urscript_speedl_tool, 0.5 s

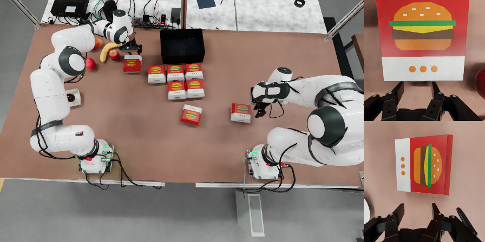R 499 1055 394, -3 97 -25, 11 26 96, 60. L -341 1103 876, 1 100 0, -100 1 -1, 59. Camera 1133, 1 95 30, 100 -1 0

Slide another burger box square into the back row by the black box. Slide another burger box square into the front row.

speedl(in_tool([0.000, 0.011, 0.042, 0.00, 0.00, 0.00]), a=5) # right
rq_move(83) # right
speedl(in_tool([-0.001, 0.001, -0.001, 0.00, 0.00, 0.00]), a=5) # left
rq_move(88) # left
